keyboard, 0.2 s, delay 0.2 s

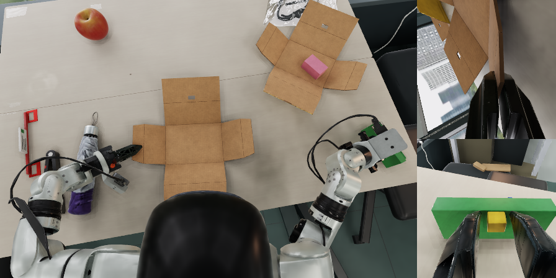R 441 606 183, 84 39 37, 41 -1 -91, 27. L -186 636 182, 75 42 51, -48 87 -1, 2. Camera 671, 0 95 31, 100 0 0

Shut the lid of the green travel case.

R> d11 f2 w5 k1 j2 L> x2
